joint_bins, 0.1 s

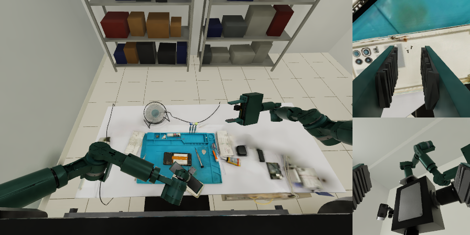R joints -55 68 149 -1 38 124 -19, 450 -252 303, -29 94 20, -56 0 -83, 80. L joints 40 111 17 -64 -44 69 -73, 216 -61 50, 15 -14 -98, -66 -75 1, 21. Torso joints 16. Base. Camera 61 -1 847, 56 0 -83, -1 -100 -1

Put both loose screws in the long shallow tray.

128 128 128 128 128 128 128 255 127 127 129 128 127 125 134 68 128 128 128 128
